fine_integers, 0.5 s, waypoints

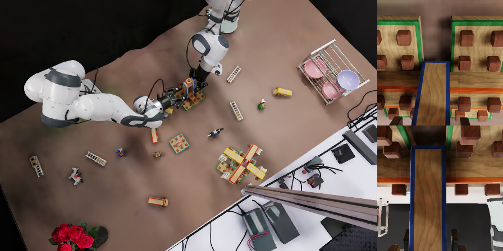R 294 -8 116, -8 96 -27, -100 -9 -2, 48. L 290 66 108, 3 -50 -87, 100 8 -1, 49. Camera 724 -233 1329, -19 12 -97, 53 85 0
29434,-761,11577,-14826,13423,11125,4834,29019,6565,10821,18465,19977,-4993,4854

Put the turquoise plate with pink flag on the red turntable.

29881,-4372,12636,-14840,13479,11113,4888,28868,8262,13731,18518,19959,-5013,4832
